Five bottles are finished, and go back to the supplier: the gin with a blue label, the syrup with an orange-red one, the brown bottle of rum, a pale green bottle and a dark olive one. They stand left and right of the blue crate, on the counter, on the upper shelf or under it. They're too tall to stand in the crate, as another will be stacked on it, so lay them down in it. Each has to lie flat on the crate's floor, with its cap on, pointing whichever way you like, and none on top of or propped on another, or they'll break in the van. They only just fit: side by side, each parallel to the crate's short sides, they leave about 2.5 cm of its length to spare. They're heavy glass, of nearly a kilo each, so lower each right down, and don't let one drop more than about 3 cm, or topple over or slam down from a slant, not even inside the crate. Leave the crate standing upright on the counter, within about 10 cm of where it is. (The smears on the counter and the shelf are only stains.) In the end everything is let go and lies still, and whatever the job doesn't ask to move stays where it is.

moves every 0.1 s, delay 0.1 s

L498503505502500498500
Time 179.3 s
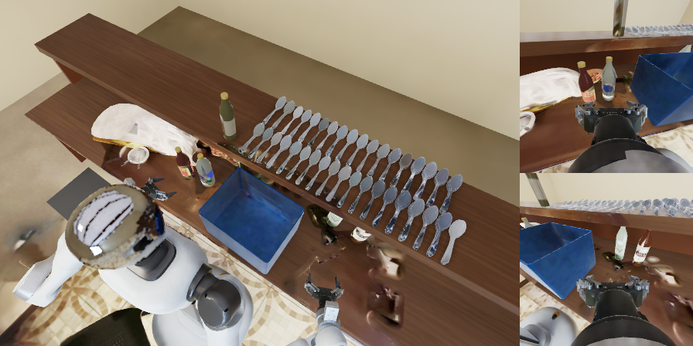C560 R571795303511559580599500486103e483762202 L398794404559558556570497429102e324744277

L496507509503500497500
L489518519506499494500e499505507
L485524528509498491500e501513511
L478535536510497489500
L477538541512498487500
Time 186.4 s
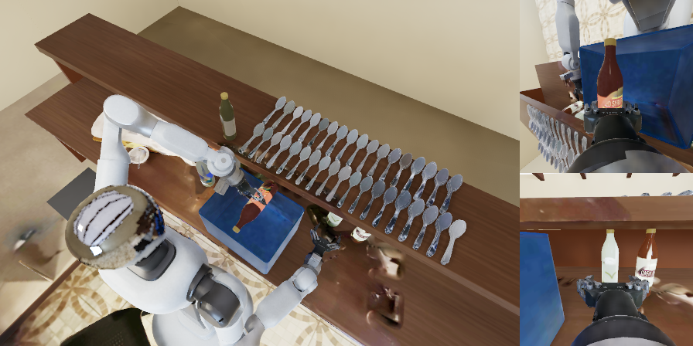C560 R592813361551518584586500449103e486787240 L507772370548586486427549549071e392662400

L505494501
L505494500
L505494500
L503496500
L502497501
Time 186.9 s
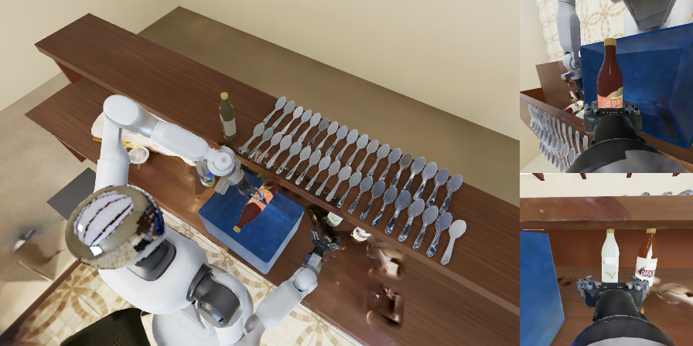C560 R592813361551518584586500448103e486787239 L507771370549586486428549549071e392662400

L502497501
L501498501
hold
hold
hold
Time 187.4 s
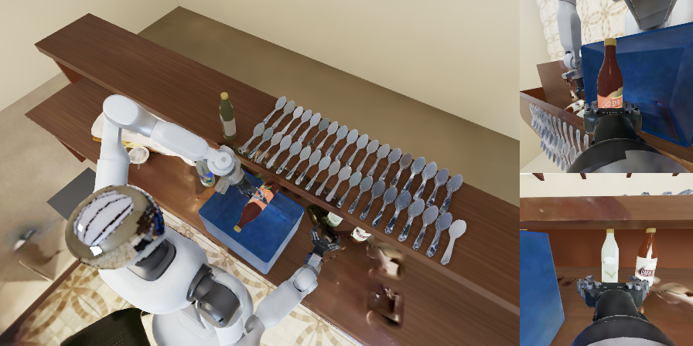C560 R592813361551518584586500448103e486787239 L508771371549586486428549549071e392662399

R503500504 L501505496
R505501507 L502510493
R511503516 L507526485
R516505523e528500510 L511538481
R522505531e536500517 L516549480
R525507536 L521555482
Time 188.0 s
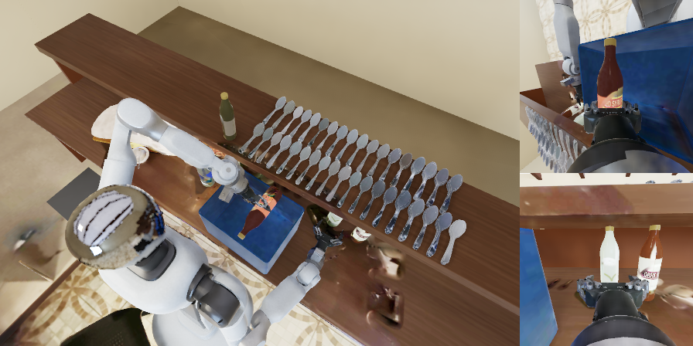C560 R597815368551518584585500448103e493787244 L512781365550585486428550549071e402668401

R523507534500500500488 L524557482
R520506528500500500488 L524557482e539552501
R513505518500500500491 L525557483e534558500
R509503512 L525557482
R504502506500500500460e510497500 L520551483
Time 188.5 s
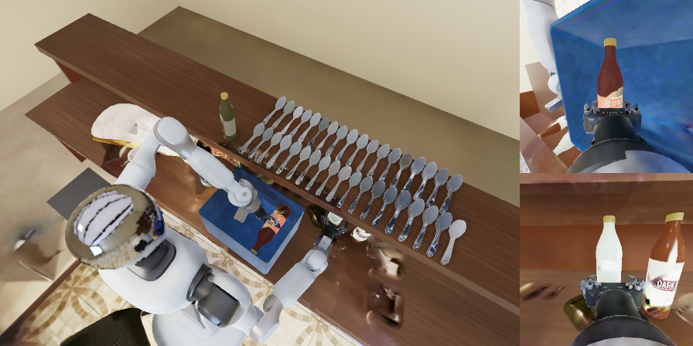C560 R606817382551518584585500448091e504788256 L525810356549586486428550549071e422691401

R501500503500500500460e509497495 L515546488
R500500500499500500460 L510540493e513538493
R500500499499500500460 L509533493e509534494
R501500499500500500460 L506526494
R501500499500500500460 L504521493
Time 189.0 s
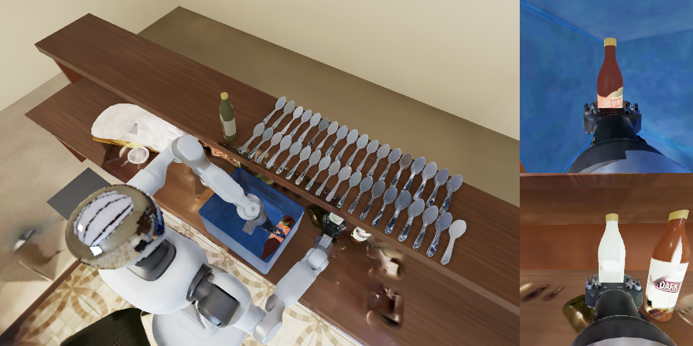C560 R607818383551518584586500448071e506787256 L532830352549586486428549548071e432709398

L500518496
L499516496
L499511496
L499509496
Re505498496 L499505496
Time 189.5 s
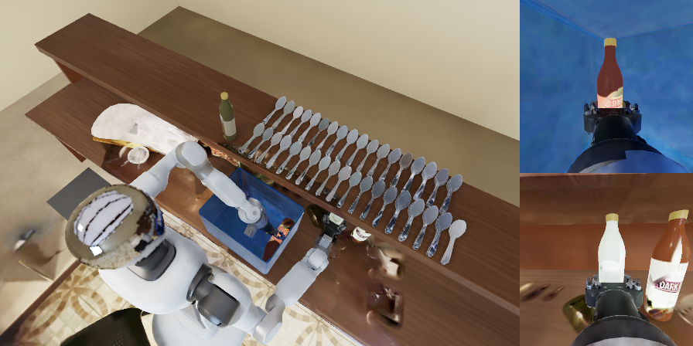C560 R607818383551518584586500448071e507787256 L533837351550586486428550548071e434714396

Re505498496 L497505496
L496505496
L496505496
L496505496
L496505496
L497505496
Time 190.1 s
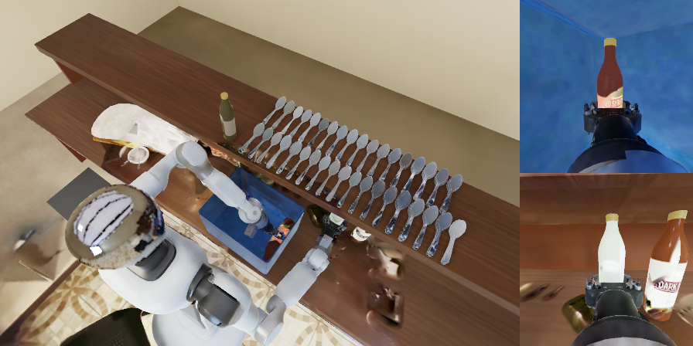C560 R607818382551518584585500448071e507787255 L534837351550585486428550548071e434715395

L497505496
L496505496
R498498499 L498502498500500500514
R496495496 L500500500500500500506
R491495487
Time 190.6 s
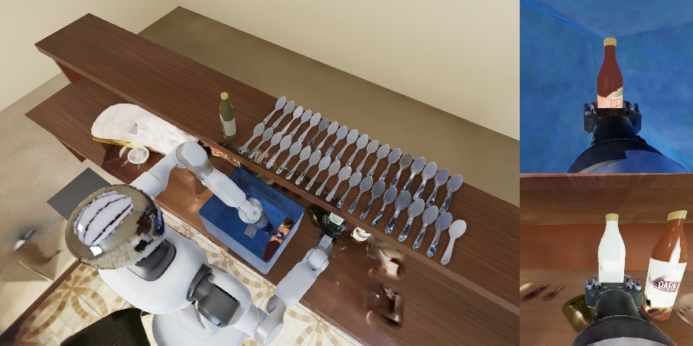C560 R607818382551518584585500448071e507786253 L534837351550585486428550548074e434714395

R488495479 L500500498
R481495467 L497495499
R476495459 L495489501
R474496456 L489481504
R473496457 L482476506
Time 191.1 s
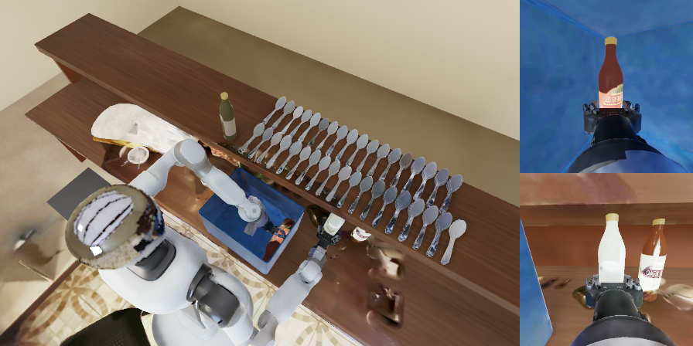C560 R598818369551519584586500448071e500785241 L534834352551585486429551548076e433713396

R477495466 L477464509
R483494474 L474455510
R485485481499497496490 L472448511
R484477485498494493490 L470447511e458466514
R483465489497489488490 L470446512500501501515e455468512
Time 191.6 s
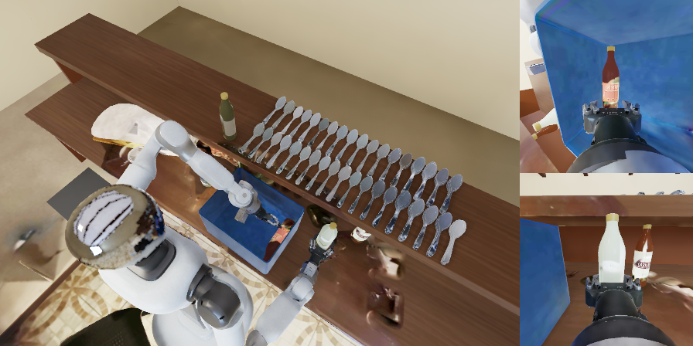C560 R587817352550520584586498449071e489780225 L525813359551585487428551548076e420696403

R482454493497486484490 L471445511500501501515
R483450495497485482490 L472446511500501501522
R481452497496484481490 L473447512500501501514
R481454498495484482490 L473458511498499501509
R480454499496484482490 L473467511497498500500
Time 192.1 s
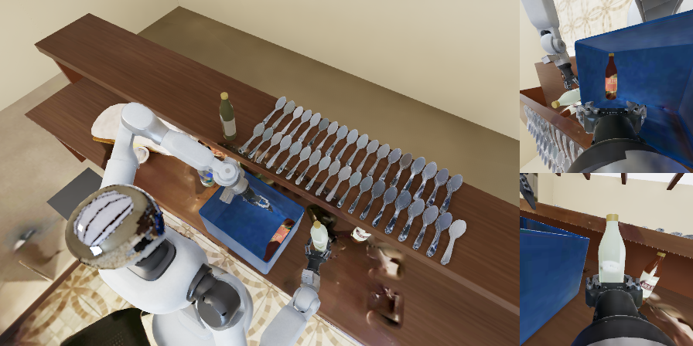C560 R575802346530520593592470476071e495768210 L511780368552585486429551548100e393678406

R479454500496483482490 L461478515492493499500
R479456500495483483490 L452481519487488497500
R479457502495483482490 L443488520484485496500
R479458503496484482490 L441490519482484495500
R478460505496484483490 L442495518481483495500
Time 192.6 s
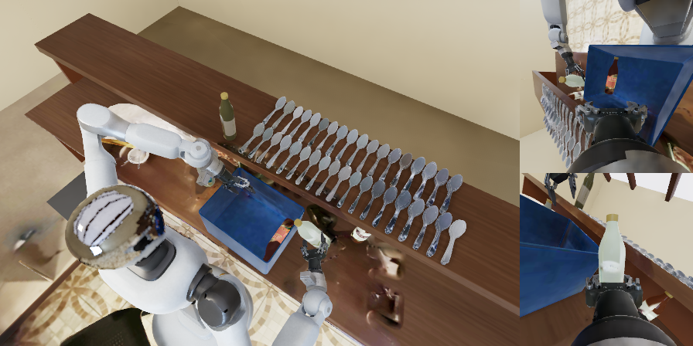C560 R565788345509525596583445506071e504755201 L493767378560578482426562526101e362679403

R478462506495483484490 L446498518482483494500
R476463507495482484490 L449502515482483494500
R477464509496483483490 L452504515481482494500
R476467511496483483490 L455508514481483494500
R475469512495483484490 L456511514482483493500
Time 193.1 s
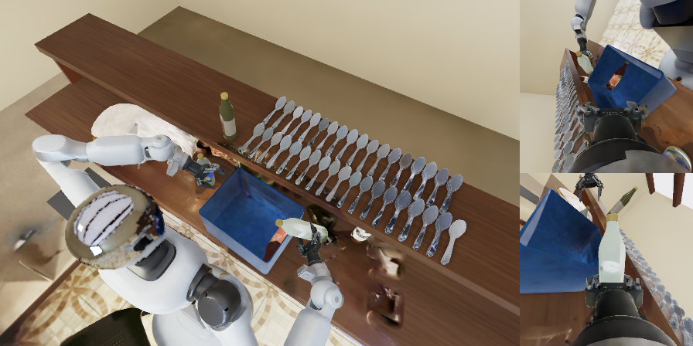C560 R553775346489537592559428536071e516744198 L466764389576562482435573480101e322697381

R474471514495483484490 L458516514482482493500
R474472516495482484490 L459519514482482493500
R472476517495482484490 L462522514482483492500
R471479518496482484490 L463525514482483491500
R468485518496482485490 L465529514482482491500
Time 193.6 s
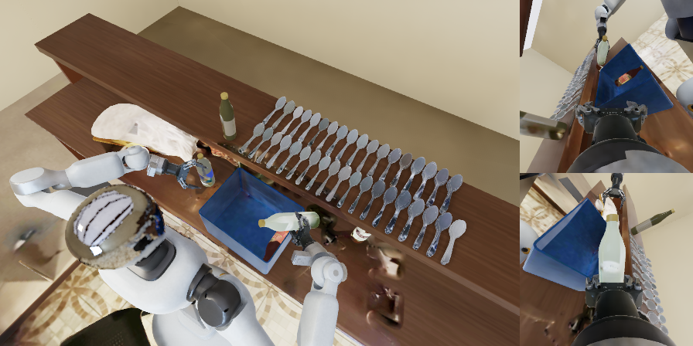C560 R538765352472555579519423561071e537730206 L443770399591542494464568436101e305712352

R467490518495482485490 L467531514482482492500
R467493519496483486490 L469533514482482492500
R468496519497483486490 L471533515483482492500
R468501519496484486490 L472536514482482493500
R468502519496484487490 L475536514482482493500e500514489
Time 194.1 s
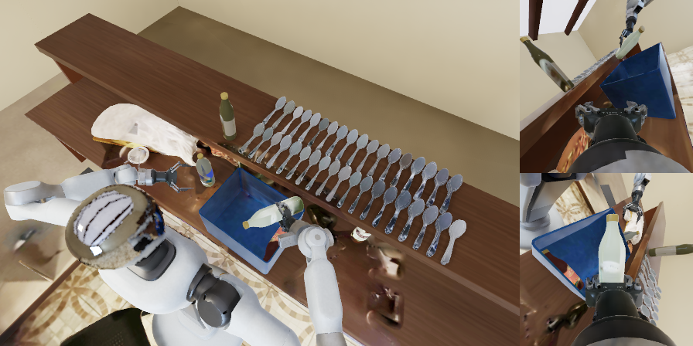C560 R523764359466568565483428567071e555706221 L429782408595527513498551414101e302714342

R465504519496483487490 L477537514483482492500e501522488
R464505522497483486490 L479537516484481492500
R463503525498482485490 L481540516484482492500
R463504525498482485490 L483541516483483491500e507539481
R468503524498485488490 L485539515485485492500e509545472
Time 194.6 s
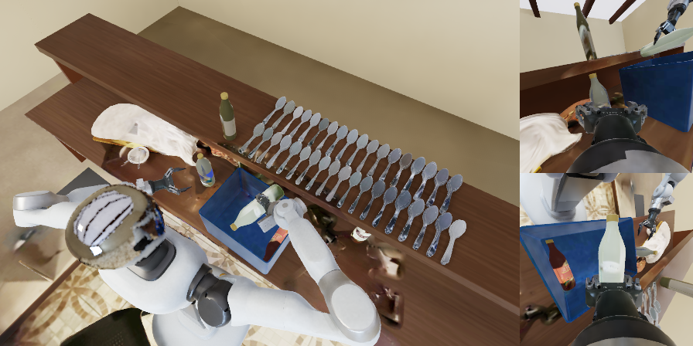C560 R505769367468582548447442562071e562672255 L418799418590519540536521409101e303723339

R473501522499488490490e491482553 L488533513488486492500
R483499517500492493490e494492534 L493523508492491494500
R488496513501495497490 L496517502495496497500
R496495509 L499508499497499499500e505513488
R498494507 L500504496e503509489
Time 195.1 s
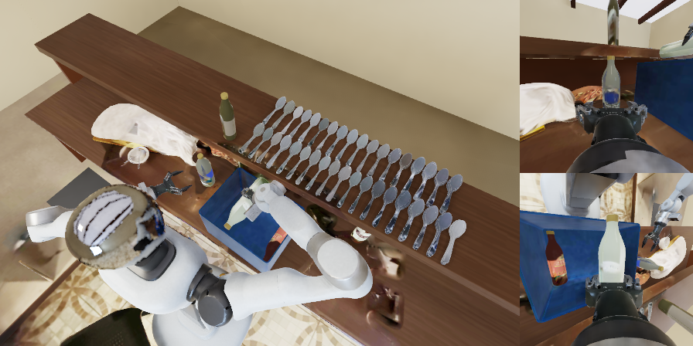C560 R494772374473588539428455552071e558663279 L411813426582517555556500417101e307739330

R499494506 L501501496
R499494506 L502501495
R499494506 L503502495
R499494506 L503502495
R500495504 L502501496
